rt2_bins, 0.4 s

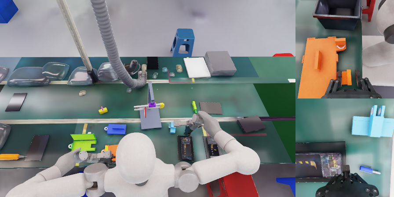R 338 -351 54, -3 18 -98, 99 -9 -4, 0. L 166 203 30, 6 -71 -71, -100 -9 0, 31. Camera -97 -16 1244, 55 -3 -84, -4 -100 2

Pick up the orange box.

0 128 128 128 128 128 128 255 128 128 128 128 127 129 255
